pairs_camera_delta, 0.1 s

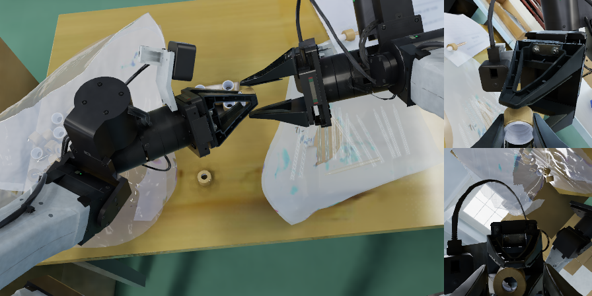R 43 -67 584, -95 19 24, 27 90 34, 41. L 27 -61 580, 89 -37 25, 36 27 -89, 21. Camera 700, -5 -38 -92

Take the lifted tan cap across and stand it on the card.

R: position x=-1 y=-2 z=+0 rotation rx=+0.9 ry=-0.1 rz=-0.2 grip=+1 | L: position x=-7 y=+5 z=+0 rotation rx=-0.2 ry=-0.1 rz=+0.0 grip=-7
